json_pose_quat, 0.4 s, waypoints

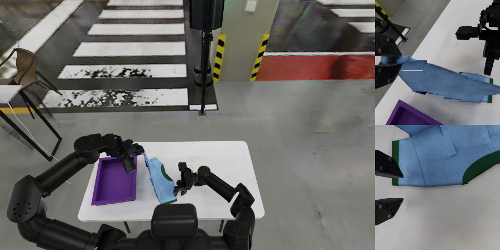R 385 -6 50, -2 25 -97, 18 -95 -25, 34. L 479 188 421, 42 -31 -85, -34 82 -46, 12. Camera -105 -48 1313, 65 -2 -76, -2 -100 0
{"right": {"position": [0.385, -0.006, 0.050], "rotation": [0.125, -0.988, -0.089, -0.002], "gripper": 0.034}, "left": {"position": [0.479, 0.188, 0.421], "rotation": [0.178, -0.219, 0.937, -0.205], "gripper": 0.012}}

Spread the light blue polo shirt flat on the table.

{"right": {"position": [0.382, 0.009, 0.035], "rotation": [0.103, -0.992, -0.077, 0.004]}, "left": {"gripper": 0.000}}
